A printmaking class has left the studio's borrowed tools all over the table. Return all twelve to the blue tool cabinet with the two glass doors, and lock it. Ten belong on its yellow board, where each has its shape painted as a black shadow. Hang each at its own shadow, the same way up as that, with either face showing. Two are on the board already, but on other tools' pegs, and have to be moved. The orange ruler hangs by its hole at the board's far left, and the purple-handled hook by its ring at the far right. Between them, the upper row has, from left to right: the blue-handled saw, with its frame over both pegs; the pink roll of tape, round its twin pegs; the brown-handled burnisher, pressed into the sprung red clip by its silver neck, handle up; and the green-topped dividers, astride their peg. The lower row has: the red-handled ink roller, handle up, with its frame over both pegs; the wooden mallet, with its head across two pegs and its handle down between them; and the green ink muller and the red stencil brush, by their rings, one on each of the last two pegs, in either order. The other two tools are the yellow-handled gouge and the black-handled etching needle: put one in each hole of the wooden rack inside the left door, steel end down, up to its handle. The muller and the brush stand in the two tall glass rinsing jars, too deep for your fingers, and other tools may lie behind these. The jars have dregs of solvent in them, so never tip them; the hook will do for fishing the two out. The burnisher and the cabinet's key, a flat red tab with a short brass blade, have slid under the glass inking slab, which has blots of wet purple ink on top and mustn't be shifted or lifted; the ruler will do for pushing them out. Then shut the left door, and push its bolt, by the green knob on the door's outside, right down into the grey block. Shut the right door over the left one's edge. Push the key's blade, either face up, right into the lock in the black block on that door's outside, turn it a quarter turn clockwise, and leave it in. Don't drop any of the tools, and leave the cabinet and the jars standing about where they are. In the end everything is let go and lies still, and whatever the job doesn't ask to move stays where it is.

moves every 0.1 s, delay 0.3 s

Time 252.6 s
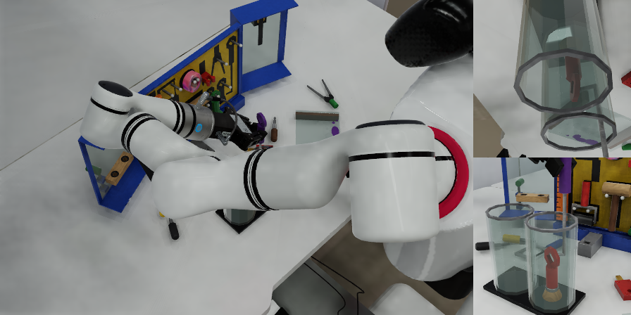C552 R552741432411541518520500598023e650666390 L510716433568562538451500587013e488656363

L501493497
L499491499
L498490500
L499494500
L499497500
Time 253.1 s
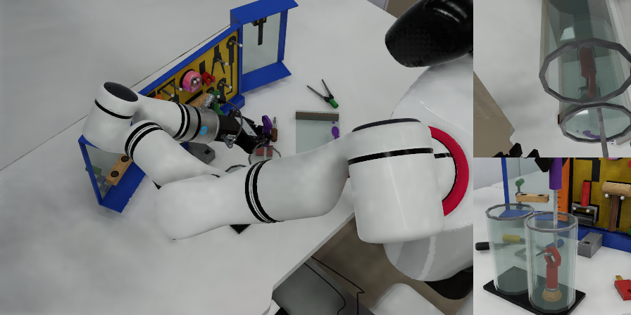C552 R552741432411541518520500598023e650666390 L512713431568563537452500588013e488659359

hold
hold
R495493504 L499493500
R490487509500500498500 L499486500
R482477515500499496500 L499479500
R478471520500499495500 L499475500
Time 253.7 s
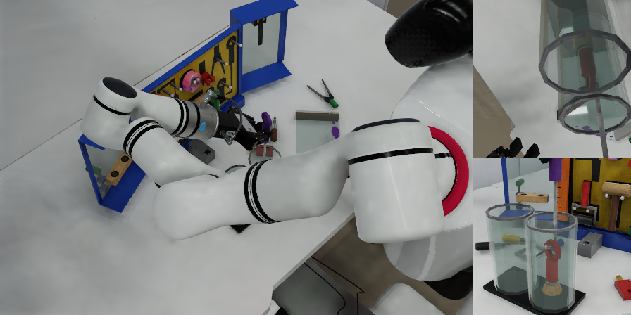C552 R551740433411541519521501598023e652666395 L511711431568563537451501587013e488658358

R478471520502497495500 L499472500
R490484516504497496500 L499483500
R490481524505498495500 L499482500
R487481517501499496500 L500475500
R487484514501498497500 L499469501
